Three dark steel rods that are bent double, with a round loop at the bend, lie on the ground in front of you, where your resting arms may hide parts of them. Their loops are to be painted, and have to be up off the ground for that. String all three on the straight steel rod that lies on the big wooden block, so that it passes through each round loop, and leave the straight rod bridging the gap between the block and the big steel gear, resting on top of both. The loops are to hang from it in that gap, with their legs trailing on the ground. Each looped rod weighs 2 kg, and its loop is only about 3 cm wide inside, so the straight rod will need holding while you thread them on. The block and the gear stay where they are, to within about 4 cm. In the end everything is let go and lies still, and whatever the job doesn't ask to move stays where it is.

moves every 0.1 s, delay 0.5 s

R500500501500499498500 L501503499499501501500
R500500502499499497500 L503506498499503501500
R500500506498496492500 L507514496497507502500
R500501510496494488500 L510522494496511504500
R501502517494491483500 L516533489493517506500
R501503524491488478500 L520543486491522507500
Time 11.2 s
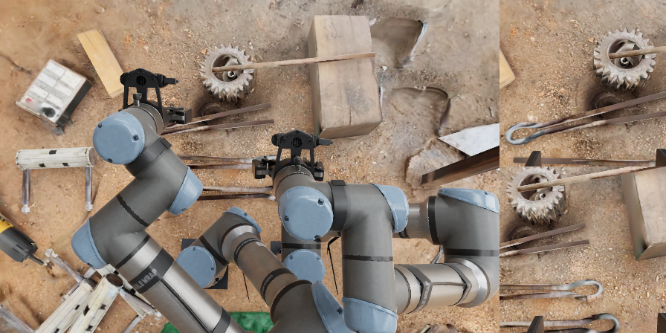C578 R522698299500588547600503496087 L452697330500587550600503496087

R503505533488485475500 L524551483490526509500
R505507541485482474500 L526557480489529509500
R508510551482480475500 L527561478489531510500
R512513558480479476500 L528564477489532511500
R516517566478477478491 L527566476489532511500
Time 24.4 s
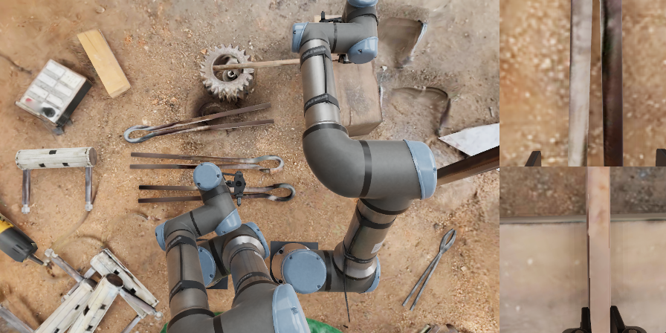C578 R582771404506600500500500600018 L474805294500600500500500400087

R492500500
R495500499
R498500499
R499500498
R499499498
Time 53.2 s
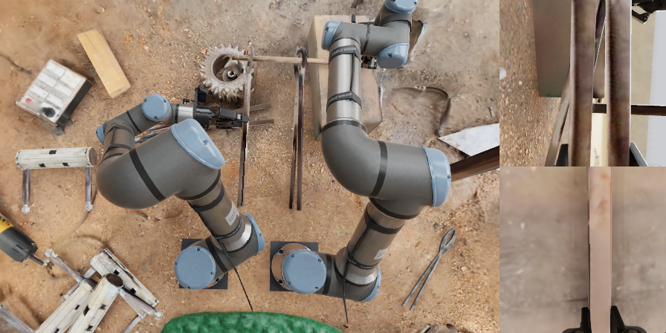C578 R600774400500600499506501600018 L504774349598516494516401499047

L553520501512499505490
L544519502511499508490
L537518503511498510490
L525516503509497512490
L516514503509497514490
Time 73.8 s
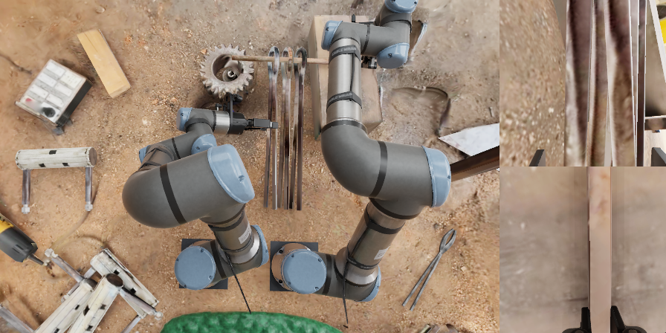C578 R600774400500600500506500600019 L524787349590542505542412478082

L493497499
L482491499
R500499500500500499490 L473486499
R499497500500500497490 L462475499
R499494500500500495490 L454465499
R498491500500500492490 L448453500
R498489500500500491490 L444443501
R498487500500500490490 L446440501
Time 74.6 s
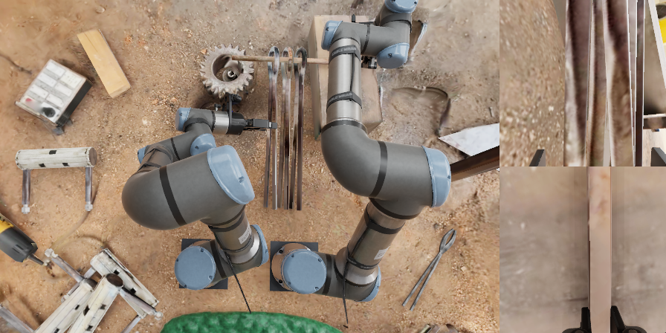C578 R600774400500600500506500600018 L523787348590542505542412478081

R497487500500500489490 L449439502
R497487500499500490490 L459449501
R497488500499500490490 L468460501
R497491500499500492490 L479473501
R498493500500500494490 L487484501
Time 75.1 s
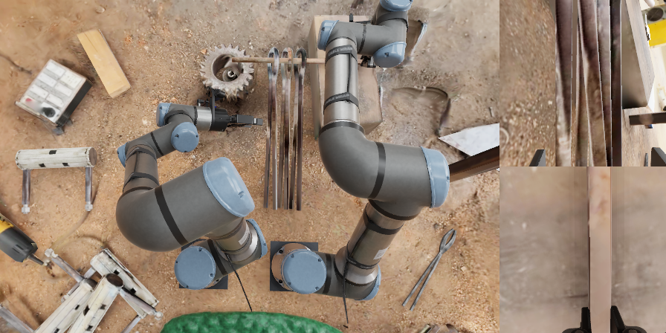C578 R600771400505600500506500600019 L509776349590542505542412478081

R498496500500500496490 L493491501
R499498500 L496496500
L498498500
hold
hold
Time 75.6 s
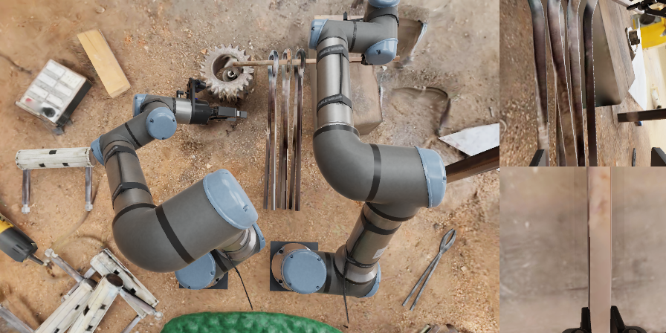C578 R599767400516599499506500600019 L498762349590542505542412478081

R499500500500500500531
R499500500500500500531
R499500500500500500531
R499500500500500500531
R499500500500500500525
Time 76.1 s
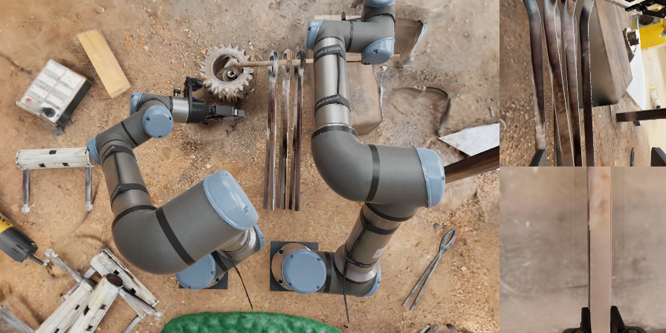C578 R599767400518598499506500600019 L497760349590542505542412477081

R499499500500500500511
hold
hold
hold
hold
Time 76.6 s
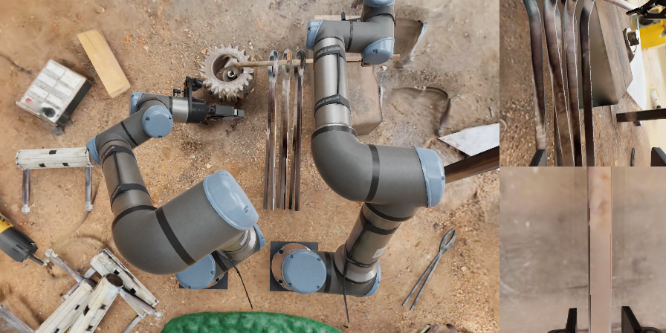C578 R599767400518598499506500600044 L497760349590542505543412477081

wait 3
R500495500
R499491500
R496479501
R494467501
R491452501
R489440501
R488437501
R488438500
R490449500
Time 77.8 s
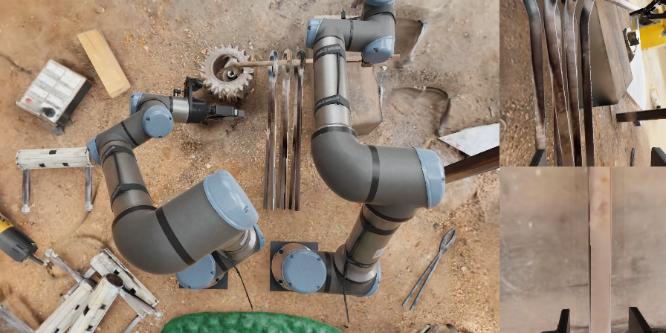C578 R599764400518598499506500600050 L497760349590542505542412477081

R492460500
R495474500
R497485500
R499492500
R499496500
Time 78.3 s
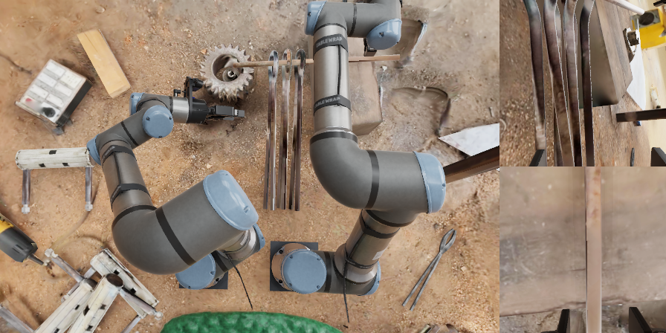C578 R595748401518598499506500600050 L497760349590542505542412478081

hold
hold
hold
hold
hold
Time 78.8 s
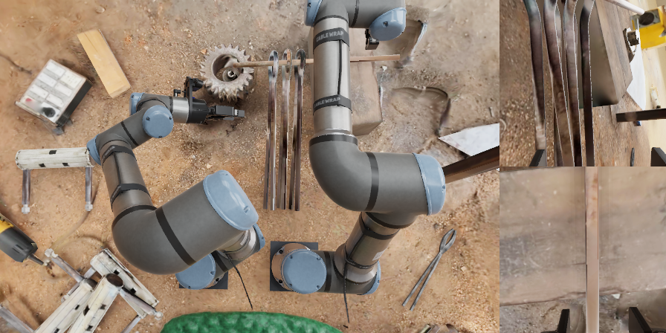C578 R594740400518598499506500600050 L497760349590542505542412477081

hold
hold
hold
hold
hold
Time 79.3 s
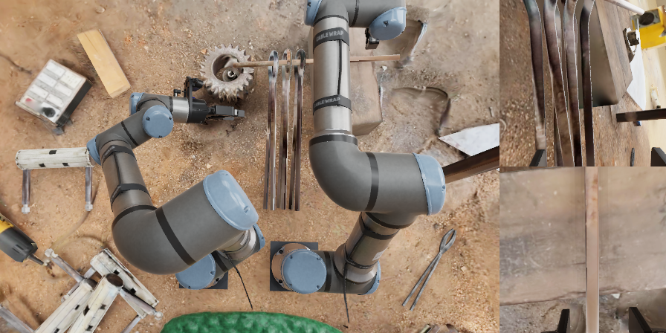C578 R594739401518598499506500600050 L497760349590542505542412477081

hold
hold
hold
hold
hold
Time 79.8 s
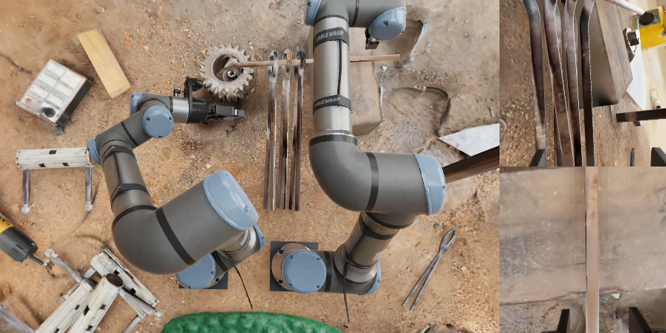C578 R594739401518598499506500600050 L497760349590542505542412477081

done
